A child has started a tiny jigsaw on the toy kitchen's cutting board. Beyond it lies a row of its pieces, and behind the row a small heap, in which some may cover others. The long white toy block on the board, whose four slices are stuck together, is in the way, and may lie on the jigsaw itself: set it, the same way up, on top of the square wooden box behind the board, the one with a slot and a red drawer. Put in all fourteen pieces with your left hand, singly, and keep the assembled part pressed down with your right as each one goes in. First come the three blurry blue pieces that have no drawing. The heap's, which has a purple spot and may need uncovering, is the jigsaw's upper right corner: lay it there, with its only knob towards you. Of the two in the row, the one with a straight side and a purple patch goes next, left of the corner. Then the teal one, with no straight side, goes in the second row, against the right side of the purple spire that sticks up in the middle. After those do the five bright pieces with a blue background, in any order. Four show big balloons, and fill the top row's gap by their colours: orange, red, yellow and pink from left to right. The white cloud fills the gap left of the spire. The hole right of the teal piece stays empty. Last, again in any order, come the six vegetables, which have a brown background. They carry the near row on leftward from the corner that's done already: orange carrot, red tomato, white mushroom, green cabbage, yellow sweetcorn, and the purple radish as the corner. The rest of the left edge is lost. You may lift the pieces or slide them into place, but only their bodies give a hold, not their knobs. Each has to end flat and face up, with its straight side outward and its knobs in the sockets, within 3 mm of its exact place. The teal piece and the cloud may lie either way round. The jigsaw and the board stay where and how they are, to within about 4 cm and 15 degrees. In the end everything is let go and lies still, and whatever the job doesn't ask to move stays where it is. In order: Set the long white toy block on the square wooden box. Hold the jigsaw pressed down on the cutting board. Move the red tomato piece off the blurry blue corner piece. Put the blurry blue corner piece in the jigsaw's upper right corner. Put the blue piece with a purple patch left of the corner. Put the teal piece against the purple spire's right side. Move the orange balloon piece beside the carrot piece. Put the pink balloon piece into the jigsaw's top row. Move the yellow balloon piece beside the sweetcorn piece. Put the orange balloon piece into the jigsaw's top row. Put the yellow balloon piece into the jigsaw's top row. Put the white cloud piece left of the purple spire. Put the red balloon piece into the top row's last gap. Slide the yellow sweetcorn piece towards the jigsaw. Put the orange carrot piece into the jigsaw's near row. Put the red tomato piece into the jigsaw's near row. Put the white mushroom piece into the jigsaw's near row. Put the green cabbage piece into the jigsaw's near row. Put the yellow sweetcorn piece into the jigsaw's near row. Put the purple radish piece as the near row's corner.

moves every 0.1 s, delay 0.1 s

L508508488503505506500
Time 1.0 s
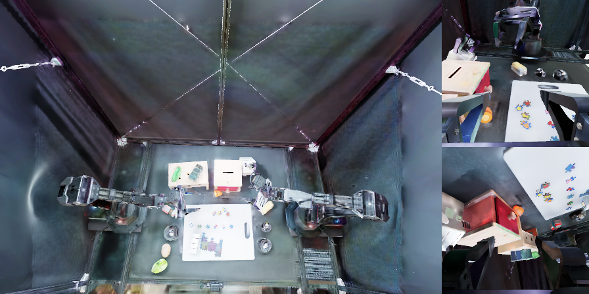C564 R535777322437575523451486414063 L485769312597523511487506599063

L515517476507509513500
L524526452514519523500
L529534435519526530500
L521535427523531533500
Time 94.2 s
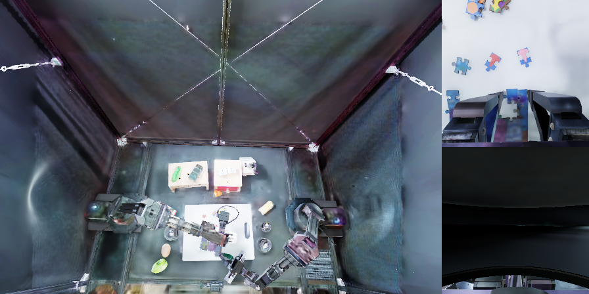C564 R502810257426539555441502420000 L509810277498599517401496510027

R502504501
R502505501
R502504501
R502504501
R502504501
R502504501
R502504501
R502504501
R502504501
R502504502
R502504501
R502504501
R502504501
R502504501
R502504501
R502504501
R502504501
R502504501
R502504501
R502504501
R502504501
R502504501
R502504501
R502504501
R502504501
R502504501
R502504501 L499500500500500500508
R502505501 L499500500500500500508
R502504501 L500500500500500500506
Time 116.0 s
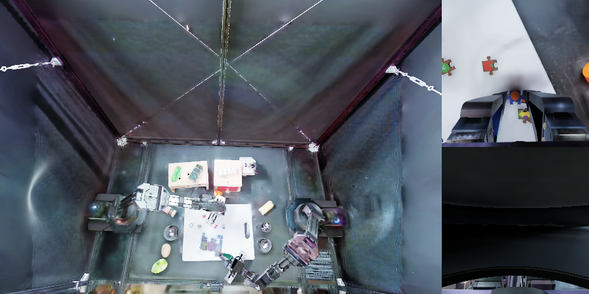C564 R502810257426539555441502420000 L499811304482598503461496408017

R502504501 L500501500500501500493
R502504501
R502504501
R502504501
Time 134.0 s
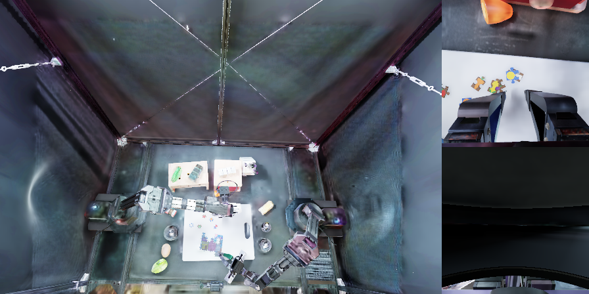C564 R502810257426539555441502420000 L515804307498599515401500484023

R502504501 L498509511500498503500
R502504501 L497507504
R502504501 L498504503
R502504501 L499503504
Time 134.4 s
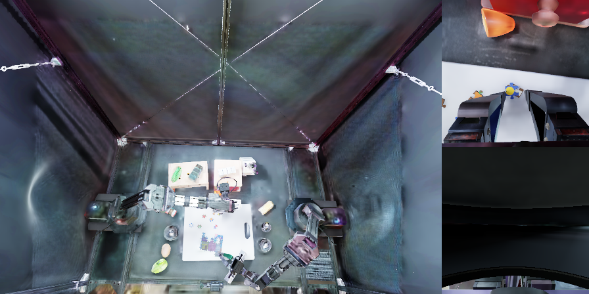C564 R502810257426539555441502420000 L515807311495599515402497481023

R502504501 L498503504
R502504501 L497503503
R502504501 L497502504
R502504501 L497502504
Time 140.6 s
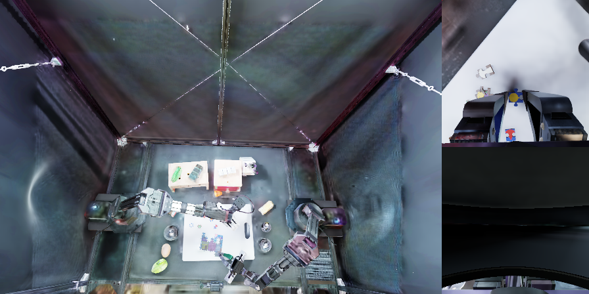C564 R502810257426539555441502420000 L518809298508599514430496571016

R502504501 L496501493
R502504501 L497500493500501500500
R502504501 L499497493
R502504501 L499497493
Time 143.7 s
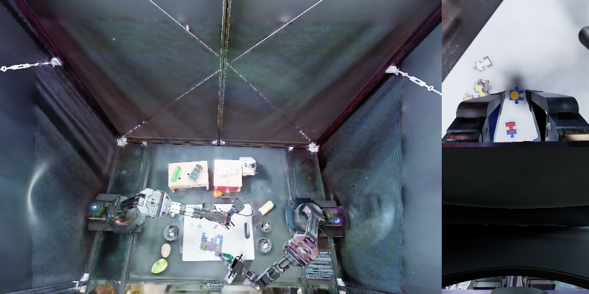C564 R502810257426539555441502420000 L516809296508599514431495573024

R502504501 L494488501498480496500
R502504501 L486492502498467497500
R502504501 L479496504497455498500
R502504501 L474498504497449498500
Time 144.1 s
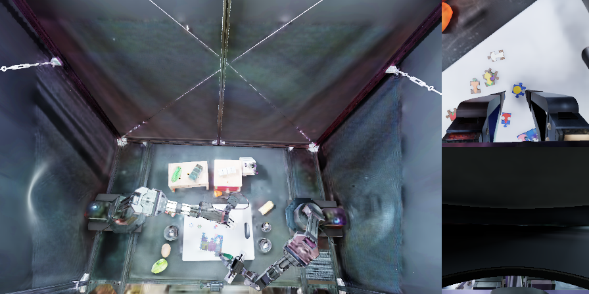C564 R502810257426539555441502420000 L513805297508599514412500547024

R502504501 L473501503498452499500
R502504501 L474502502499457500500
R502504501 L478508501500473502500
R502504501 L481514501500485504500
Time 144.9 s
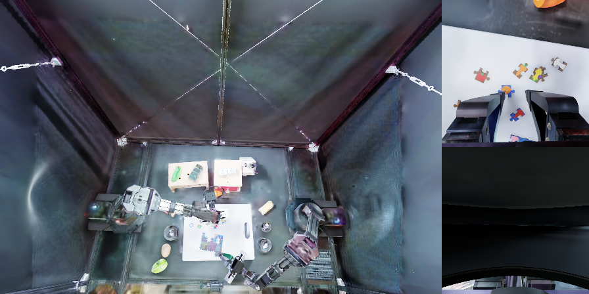C564 R502810257426539555441502420000 L500806299497599514402500479024

R502504501 L495510499
R502504501 L496510499
R502504501 L497509499
R502504501 L497508499
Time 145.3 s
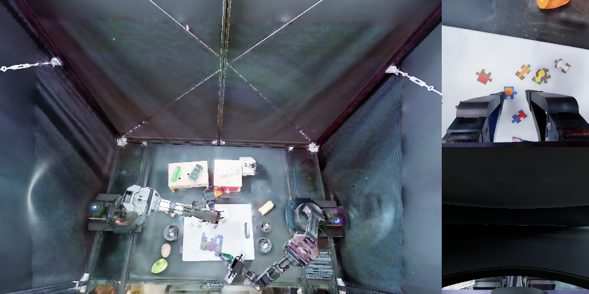C564 R502810257426539555441502420000 L499807299496599515402500478024

R502504501 L497508499
R502504501 L497508499
R502504501 L497508499
R502504501 L498507499
R502504501 L499504500
R502504501 L499503500
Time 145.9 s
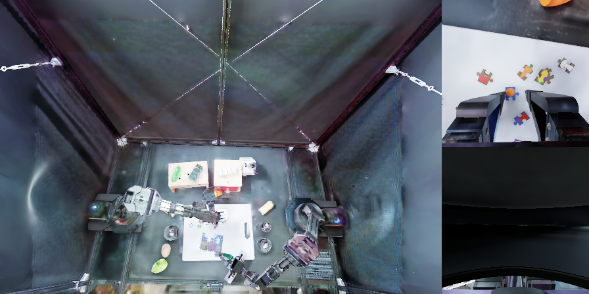C564 R502810257426539555441502420000 L499808299495599515402498479024

R502504501
R502504501
R502504501
R502504501
R502504501 L499502501500500501500
R502504501 L496504501
R502504501 L496505501500500502500
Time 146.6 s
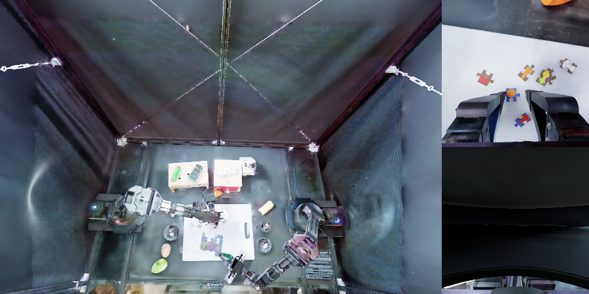C564 R502810257426539555441502420000 L498809299494599515402498479024

R502504501 L496505501
R502504501 L497506500500500502500
R502504501 L497507501
R502504501 L498505501
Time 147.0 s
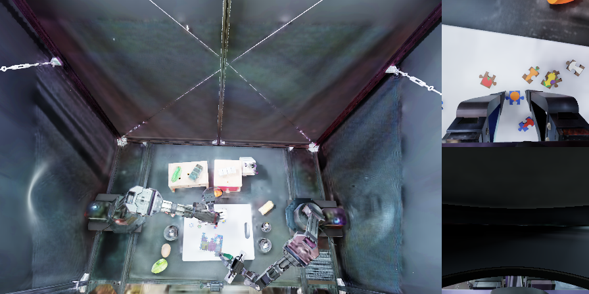C564 R502810257426539555441502420000 L497811299493598516402496479024

R502504501 L498504501
R502504501 L498504500
R502504501 L499503500
R502504501 L499503500
R502504501 L498504500
R502504501 L498504500
R502504501 L498503500
R502504501 L498504500
R502504501 L499503500500500501483
R502504501 L499503500500500502483
R502504501 L499504501500500501491
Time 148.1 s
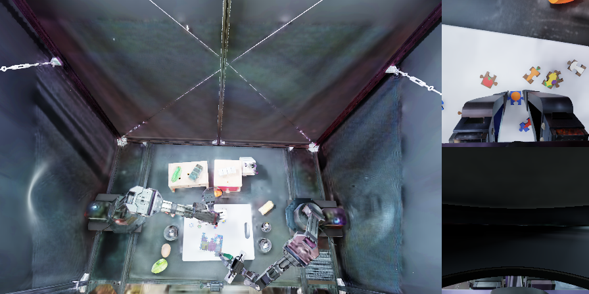C564 R502810257426539555441502420000 L497811299492598516402495479014

R502504501 L499504501
R502504501 L499504501
R502504501 L499504501
R502504501 L501499501499500500500
R502504501 L502494500499500499500
R502504501 L503490500499500497500
R502504501 L505485500499500496500
R502504501 L506480497499501495500
R502504501 L507476495499502494500
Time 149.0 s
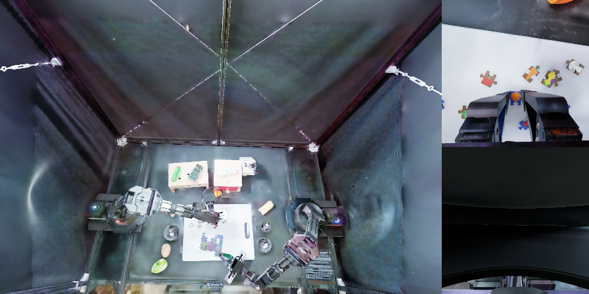C564 R502810257426539555441502420000 L497810299493599515402497479011

R502504501 L505479485499506495500
R502504501 L503482476499510496500
R502504501 L500486465499514496500
R502504501 L498487459499515496500
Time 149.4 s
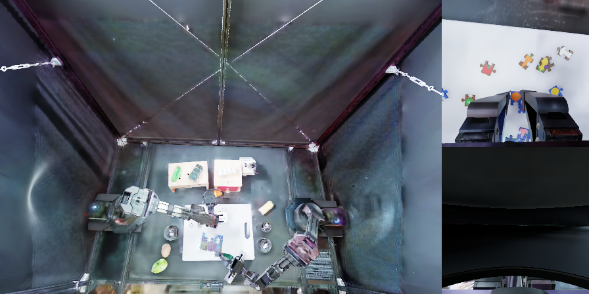C564 R502810257426539555441502420000 L498806294498599515401500486011

R502504501 L496492462500514498500
R502504501 L493497466500513500500
R502504501 L491502480500509501500
R502504501 L490507490501506502500
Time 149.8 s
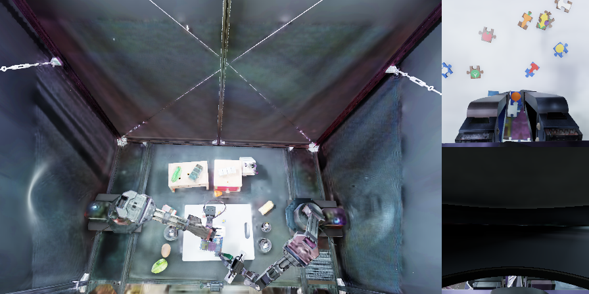C564 R502810257426539555441502420000 L496805281501599515400500503011

R502504501 L492507498501503503500
R502504501 L494507501501502503500
R502504501 L495507501
R502504501 L496505501
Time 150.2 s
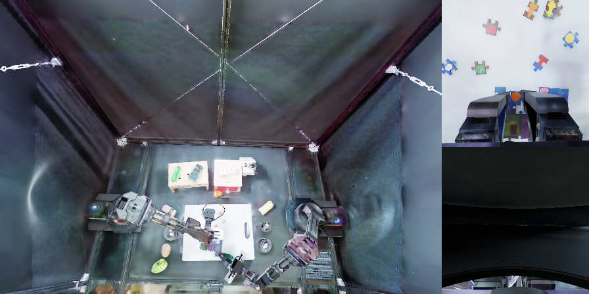C564 R502810257426539555441502420000 L493808280498599516400497506011

R502504501 L498502501
R502504501 L499501500
R502504501
R502504501
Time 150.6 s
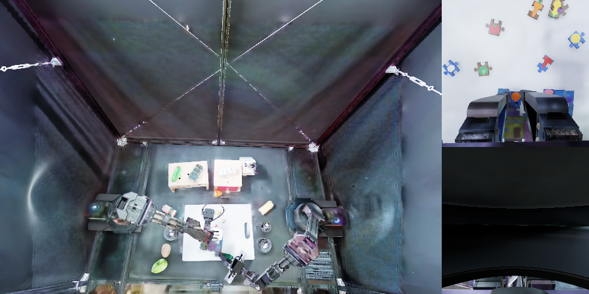C564 R502810257426539555441502420000 L492808280498599516400497506011

R502504501
R502504501
R502504501
R502504501
R502504501
R502504501 L500501501
R502504501 L500502501500499501500
R502504501 L500502501
R502504501 L500502500
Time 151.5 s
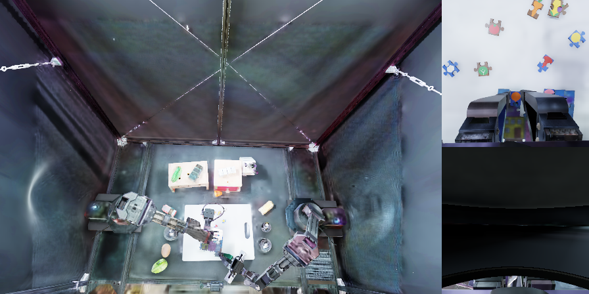C564 R502810257426539555441502420000 L492809280497599517400496507011

R502504501
R502504501
R502504501
R502504501
R502504501
R502504501
R502504501
R502504501
R502504501
R502504501
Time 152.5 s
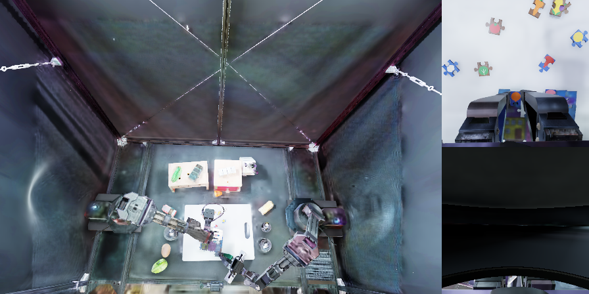C564 R502810257426539555441502420000 L492809280497599516400496506011

R502504501
R502504501 L500500500500500500511
R502504501 L500500501500500500511
R502504501 L500500500500501500507
R502504501
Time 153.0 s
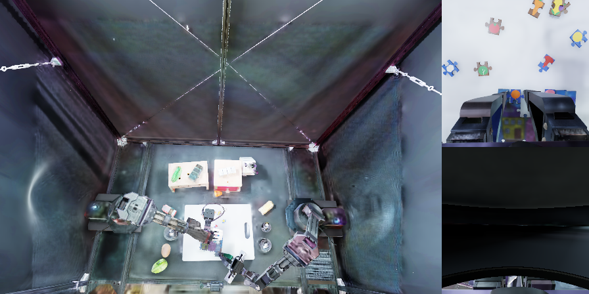C564 R502810257426539555441502420000 L492809280497599516400496506020

R502504501
R502504501
R502504501
R502504501
R502504501 L501496500
R502504501 L502493499500500498500
R502504501 L506488501499497497500
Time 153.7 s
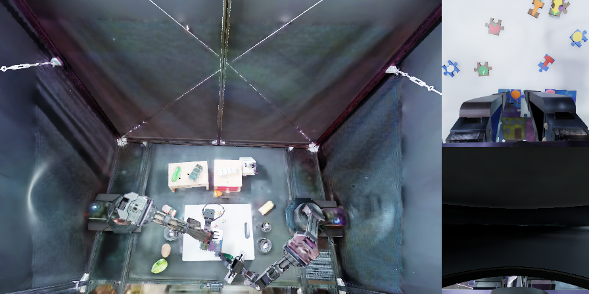C564 R502810257426539555441502420000 L492809280497599517400495507021

R502504501 L511483502498494495500
R502504501 L523483511498483495500
R502504501 L533485520498473496500
R502504501 L542491532498463498500
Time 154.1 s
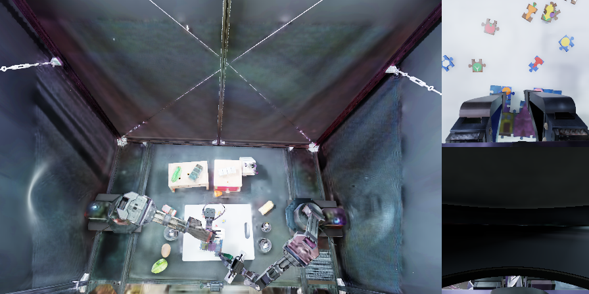C564 R502810257426539555441502420000 L497805280499599515400500495021

R502504501 L546496537498457499500
R502504501 L542499535498459499500
R502504501 L536500531498463500500
R502504501 L521505522499475502500
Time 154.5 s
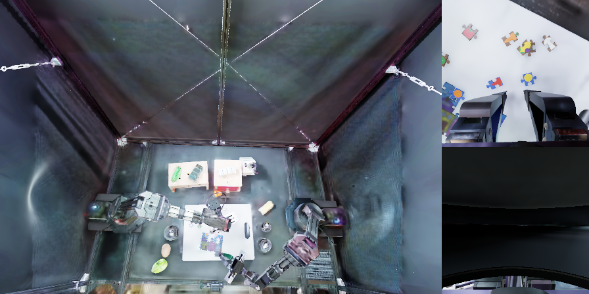C564 R502810257426539555441502420000 L511805291494599511414501449021

R502504501 L509509514499485503500
R502504501 L501509507500493502500
R502504501 L498507503500497502500
R502504501 L498503503
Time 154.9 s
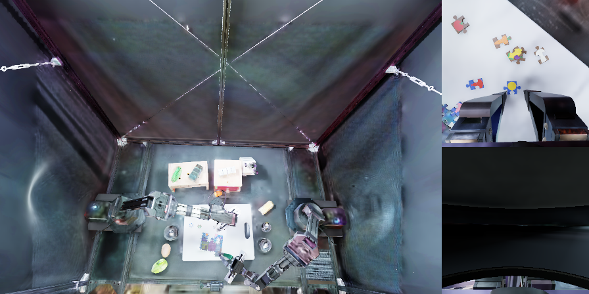C564 R502810257426539555441502420000 L515808295489599510424498435021

R502504501 L498502503
R502504501 L498500503
R502504501 L498500503
R502504501 L498500503
R502504501 L498500503
R502504501 L498500503
R502504501 L498500503
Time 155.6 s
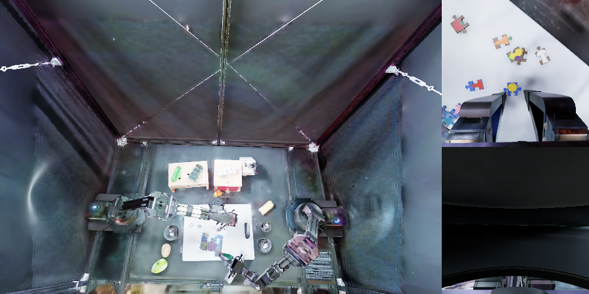C564 R502810257426539555441502420000 L514809295488599510424498435021

R502504501 L499499502
R502504501
R502504501
R502504501
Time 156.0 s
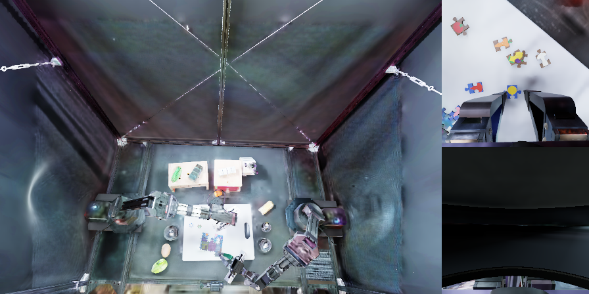C564 R502810257426539555441502420000 L514809296488599510425497434021

R502504501
R502504501 L498502500500500501500
R502504501 L496504500500500502500
R502504501 L496505501
R502504501 L496506501500500502500
R502504501 L496509501500500502500
R502504501 L496511501501500503500
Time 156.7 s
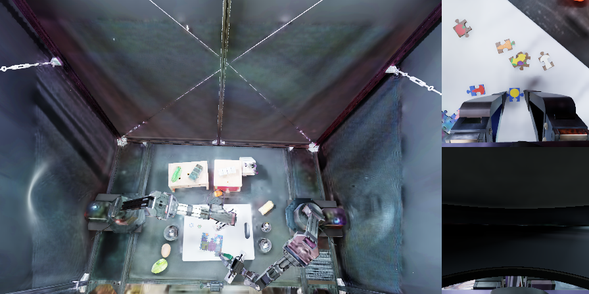C564 R502810257426539555441502420000 L513810296486599510425496434021

R502504501 L498510501
R502504501 L498509501
R502504501 L499506500
R502504501 L500506500
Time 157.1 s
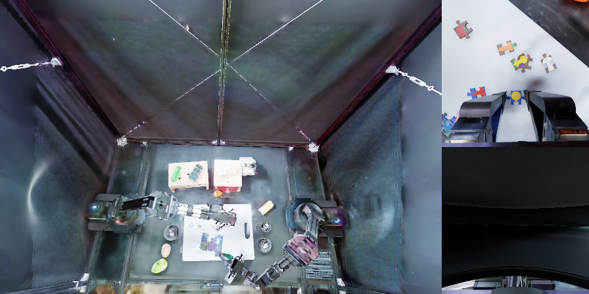C564 R502810257426539555441502420000 L512811296485598510425495434021

R502504501 L500506500
R502504501 L500506500
R502504501 L500506500
R502504501 L499507500
R502504501 L499507500500500501487
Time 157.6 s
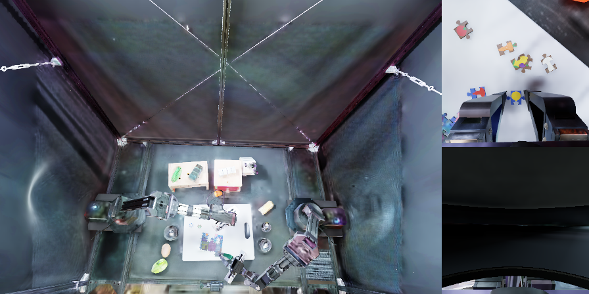C564 R502810257426539555441502420000 L512811296485598510425495434021

R502504501 L500506500500500501487
R502504501 L500507501500501501493
R502504501 L500506501
R502504501 L500506501
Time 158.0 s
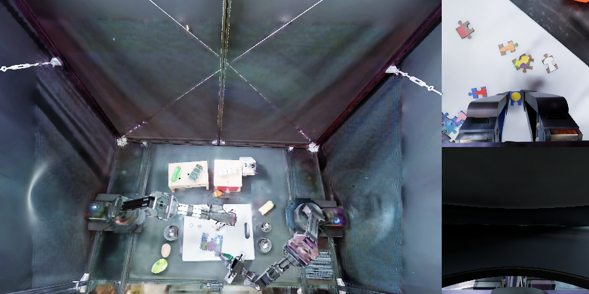C564 R502810257426539555441502420000 L512811296484598510426495434011

R502504501 L500506501
R502504501 L501501501500500499500
R502504501 L503495500500500498500
R502504501 L504490500500500497500
R502504501 L505485500500501496500
R502504501 L505480498500503495500
R502504501 L504475496499506494500
R502504501 L498478486499517495500
R502504501 L492481476500527495500
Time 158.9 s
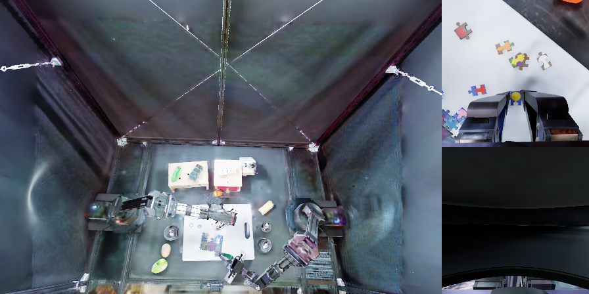C564 R502810257426539555441502420000 L513808296488599510422497437011

R502504501 L486485463501537495500
R502504501 L482486455501544495500
R502504501 L480491458501542497500
R502504501 L479497464501537499500
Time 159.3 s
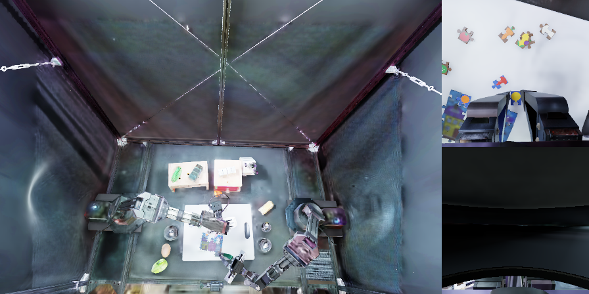C564 R502810257426539555441502420000 L508805286497599514403500477011

R502504501 L482502478501524501500
R502504501 L486505488501514502500
R502504501 L490504495501507502500
R502504501 L494503497501504501500
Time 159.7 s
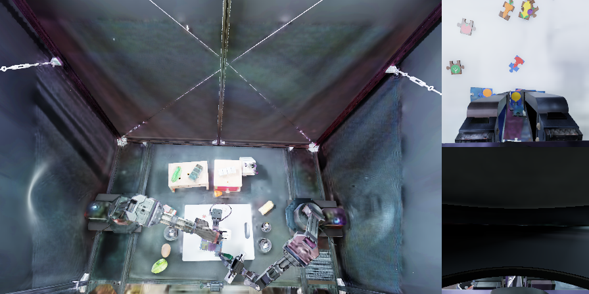C564 R502810257426539555441502420000 L502808279498599516400497504011

R502504501 L496502497
R502504501 L496501497
R502504501 L498499496
R502504501 L499497495
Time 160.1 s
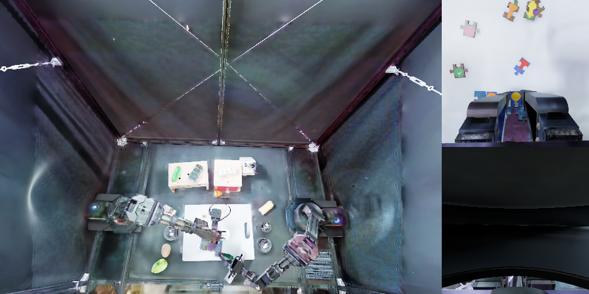C564 R502810257426539555441502420000 L500809280496599516400496505011

R502504501 L500496495
R502504501 L500496495
R502504501 L499497495
R502504501 L500497496
R502504501 L500496498
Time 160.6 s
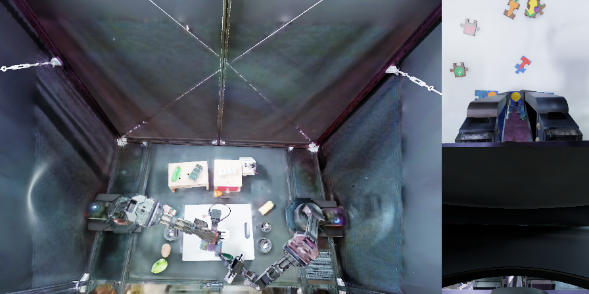C564 R502810257426539555441502420000 L500810279497599517400496506011

R502504501 L501497499
R502504501
R502504501
R502504501
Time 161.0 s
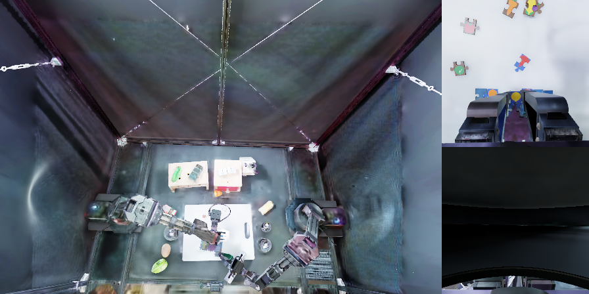C564 R502810257426539555441502420000 L500809279497599516400496507011

R502504501 L500501500
R502504501 L499502500
R502504501 L499502500500500501500
R502504501 L499502500
R502504501
R502504501
R502504501
R502504501
R502504501
R502504501
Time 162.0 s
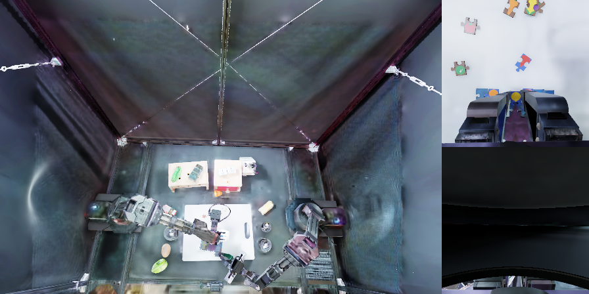C564 R502810257426539555441502420000 L500809279497599516400496507011

R502504501
R502504501
R502504501
R502504501
R502504501
R502504501
R502504501
R502504501
R502504501
R502504501 L500500500500500500511
R502504501 L500500500500500500511
